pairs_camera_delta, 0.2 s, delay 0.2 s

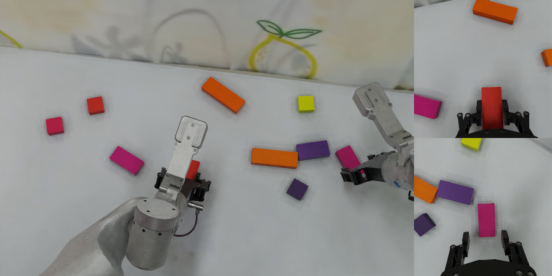R 280 51 1005, -16 1 99, 90 -41 15, 48. L -37 71 1013, 15 -25 96, 96 28 -8, 29. Camera 1023, 0 -33 -94

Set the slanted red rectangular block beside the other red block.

R: position x=+2 y=+0 z=+0 rotation rx=+0.0 ry=+0.3 rz=-0.1 grip=-1 | L: position x=+8 y=+73 z=-17 rotation rx=-0.7 ry=-2.5 rz=-8.9 grip=-11
